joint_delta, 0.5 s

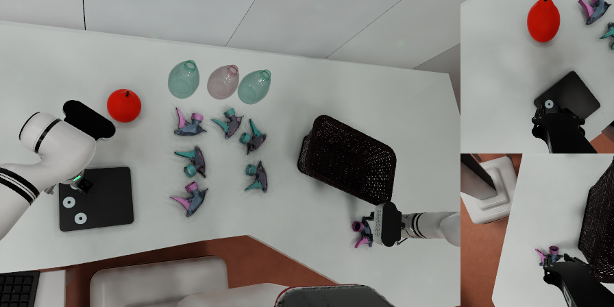R joints 62 52 -56 97 117 13 122, 151 -503 64, 4 -14 -99, 96 -26 7, 40. L joints -33 -92 -59 -75 -53 79 182, 311 270 36, 0 0 -100, -57 -82 0, 32. Camera 158 207 861, 24 -35 -91, -10 -94 34

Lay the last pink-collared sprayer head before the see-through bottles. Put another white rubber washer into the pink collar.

R450576519427521513512501 L495475509550511468518499
